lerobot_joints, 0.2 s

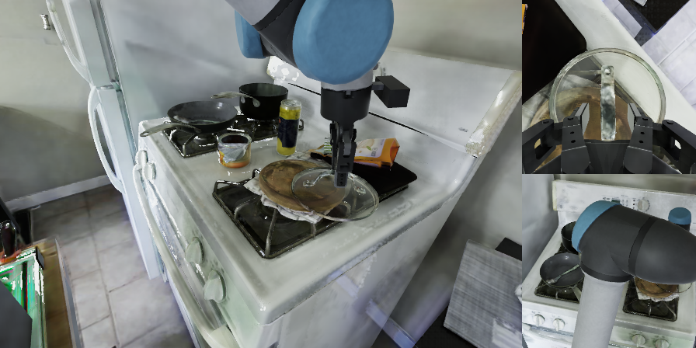R joints -200 -68 105 -134 -93 22, 610 -100 105, 10 -10 -99, -67 -74 1, 45. Camera 256 -346 350, 49 68 -54, 83 -55 5
{"j1.pos": -200.5, "j2.pos": -67.8, "j3.pos": 104.6, "j4.pos": -134.4, "j5.pos": -93.1, "j6.pos": 21.6, "grip.pos": 53}

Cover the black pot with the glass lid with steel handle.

{"j1.pos": -200.6, "j2.pos": -67.7, "j3.pos": 104.6, "j4.pos": -134.2, "j5.pos": -92.9, "j6.pos": 21.6, "grip.pos": 6}
